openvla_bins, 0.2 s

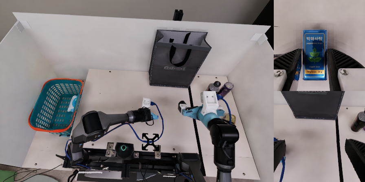R 265 59 701, -3 -31 95, 100 1 3, 96. L 44 156 976, 2 17 99, 98 18 -5, 39. Camera 1084, 3 -53 -85

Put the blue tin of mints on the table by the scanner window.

128 128 128 128 128 128 255 128 128 128 128 128 128 0
